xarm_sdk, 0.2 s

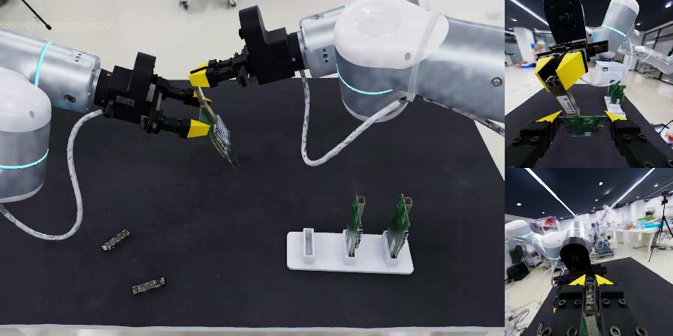R 712 96 271, 2 97 -25, 98 -7 -20, 13. L 687 96 205, -1 -92 -38, -100 1 1, 63. Camera 110 12 696, 67 0 -74, -4 -100 -3
right.set_servo_cartesian([712.4, 95.9, 271.1, -141.9, -71.4, 49.2])
right.set_gripper_position(126)
left.set_servo_cartesian([687.2, 96.3, 204.8, 178.6, -67.4, -89.3])
left.set_gripper_position(631)

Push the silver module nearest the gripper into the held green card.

right.set_servo_cartesian([711.6, 96.0, 271.6, -154.4, -71.6, 62.2])
right.set_gripper_position(0)
left.set_servo_cartesian([687.6, 96.5, 204.8, 178.8, -67.4, -89.4])
left.set_gripper_position(471)
